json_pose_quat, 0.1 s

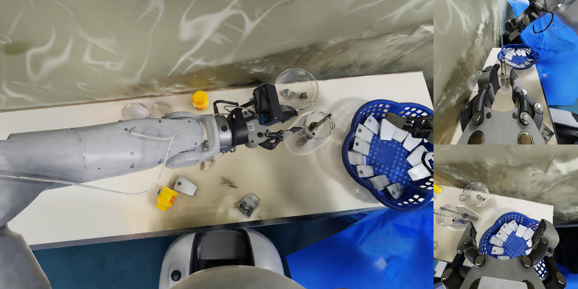R 444 -425 229, 79 21 -58, 27 -96 1, 121. L 400 -144 258, 17 -98 -14, -98 -17 -1, 19. Camera 233 27 797, 22 -1 -97, -2 -100 0
{"right": {"position": [0.444, -0.425, 0.229], "rotation": [0.057, -0.880, -0.123, -0.455], "gripper": 0.121}, "left": {"position": [0.400, -0.144, 0.258], "rotation": [0.419, 0.575, -0.488, 0.506], "gripper": 0.019}}

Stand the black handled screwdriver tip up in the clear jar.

{"left": {"position": [0.398, -0.135, 0.259], "rotation": [0.420, 0.574, -0.488, 0.506], "gripper": 0.020}}
